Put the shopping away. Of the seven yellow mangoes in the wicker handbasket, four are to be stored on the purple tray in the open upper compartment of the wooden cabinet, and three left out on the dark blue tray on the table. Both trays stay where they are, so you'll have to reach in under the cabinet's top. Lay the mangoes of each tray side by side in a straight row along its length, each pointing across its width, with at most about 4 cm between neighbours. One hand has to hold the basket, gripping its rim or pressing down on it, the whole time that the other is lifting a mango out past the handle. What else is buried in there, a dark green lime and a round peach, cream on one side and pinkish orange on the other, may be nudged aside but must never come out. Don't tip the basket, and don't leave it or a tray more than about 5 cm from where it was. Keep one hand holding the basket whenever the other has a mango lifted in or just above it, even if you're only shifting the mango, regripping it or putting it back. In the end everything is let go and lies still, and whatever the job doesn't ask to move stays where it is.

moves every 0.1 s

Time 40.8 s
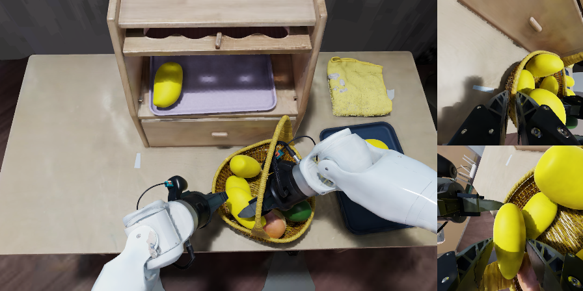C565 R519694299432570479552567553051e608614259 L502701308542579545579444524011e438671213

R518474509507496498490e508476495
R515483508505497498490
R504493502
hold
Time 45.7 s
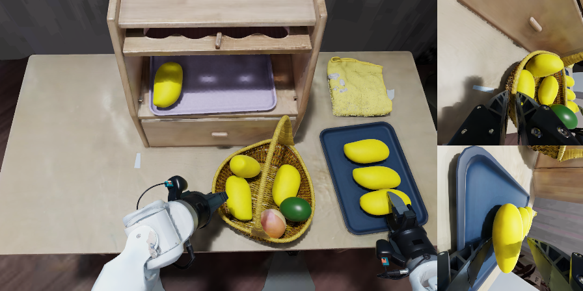C565 R609708309494546588476413544062e622606225 L502701308542579545579444524011e438671213

R500502498
hold
hold
hold
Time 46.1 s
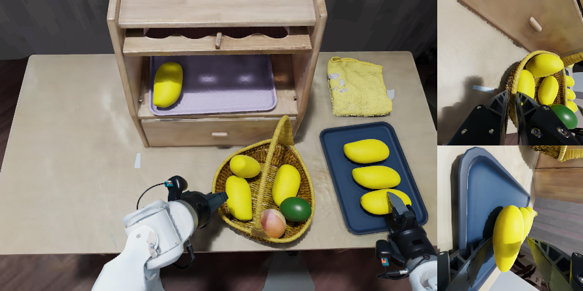C565 R609708309494547588476414544062e622606224 L502701308542579545579444524011e438671213

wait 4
R499495495
R498489490500502500500
R490486489499509502500
R481487491498515504500
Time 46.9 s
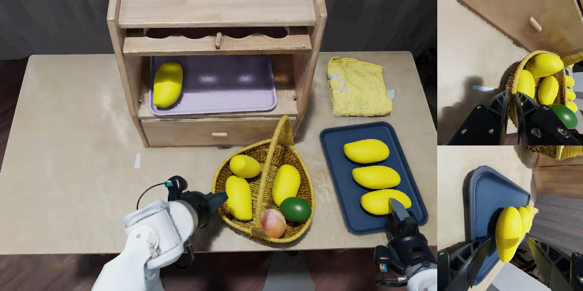C565 R607705304502549587481415548062e623604218 L502701308542579545579444524011e438671213

R471491497497516507500
R469495502496516507500
R467495507495515508519
R465494509495514508519
